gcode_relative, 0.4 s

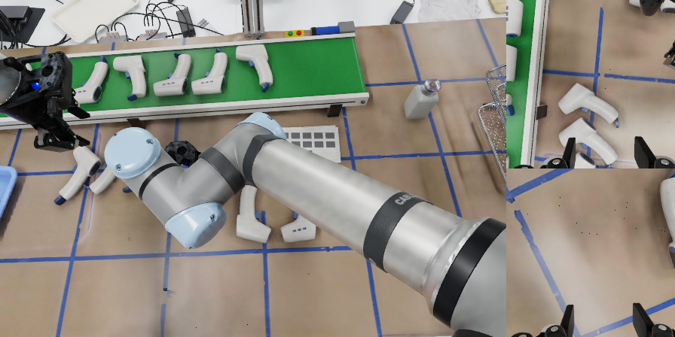R 389 173 102, -1 0 -100, -39 -92 0, 57. L 510 332 291, 12 -17 -98, -99 -10 -11, 56. Camera 178 -13 815, 40 4 -91, -3 -100 -5

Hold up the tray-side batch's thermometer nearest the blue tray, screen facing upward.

T1 G91 G1 X0.1 Y0.4 Z-0.3 A0.0 B0.0 C0.0 S56.4
T2 G91 G1 X-2.7 Y69.9 Z-90.4 A3.0 B4.2 C19.4 S55.7
